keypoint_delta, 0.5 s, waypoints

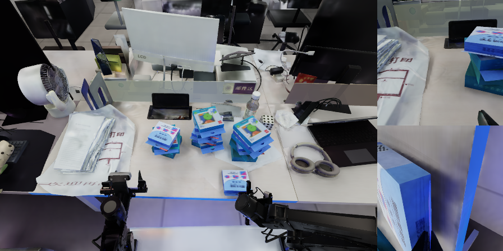R 200 819 288, -15 73 67, -4 67 -74, 2. L -255 716 340, -6 15 99, 100 7 5, 88. Camera 858, -1 77 63, 100 2 0

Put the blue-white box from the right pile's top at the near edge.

R500515499502508492503502498 L500500500
